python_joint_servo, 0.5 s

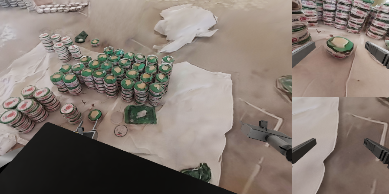R joints 113 -78 -87 -76 16 52 -9, 657 -386 162, 75 1 -67, 2 -100 1, 92. L joints -54 -73 115 -88 -70 -51 40, 412 506 65, 92 31 -25, 35 -93 14, 92. Torso joints 16. Base. Head 20 52. Camera 142 23 848, 58 22 -79, 34 -94 -1
right.servo_j([1.967, -1.363, -1.511, -1.334, 0.283, 0.909, -0.164])
right.gripper.move(0.092)
left.servo_j([-0.934, -1.281, 2.009, -1.531, -1.224, -0.892, 0.691])
left.gripper.move(0.092)
torso.move(0.016)
base.move(0.000, 0.000, 0.000)
head.move(0.349, 0.908)

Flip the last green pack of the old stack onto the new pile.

left.servo_j([-0.957, -1.294, 2.010, -1.476, -1.210, -0.881, 0.804])
head.move(0.346, 0.906)
